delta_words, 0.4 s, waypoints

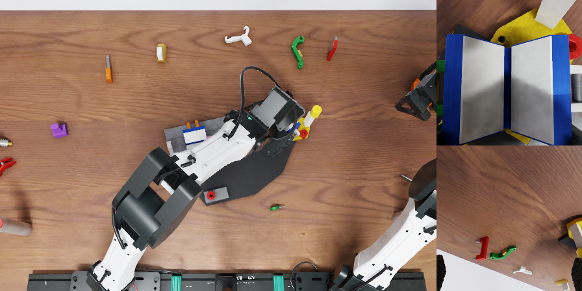R 436 729 373, -26 93 25, -69 0 -72, 94. L 146 864 332, 38 87 32, 64 0 -77, 64. Camera 908, 0 95 32, 100 0 0

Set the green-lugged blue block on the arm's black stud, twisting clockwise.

R right 0 tipaway 0 open 1 L left 8 down 3 away 10 tipaway 1 cw 18 tipleft 1 close 41
